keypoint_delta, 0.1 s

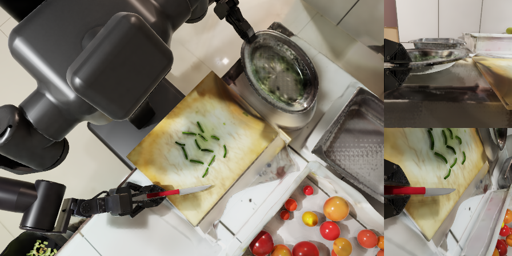R -100 963 -51, 78 61 11, 14 0 -99, 16. L 202 955 471, 64 26 -72, -20 96 17, 8. Camera 1014, 0 99 17, 100 0 0

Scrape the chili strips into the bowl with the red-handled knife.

R501493500504498486500498517 L501495500503491500500505503
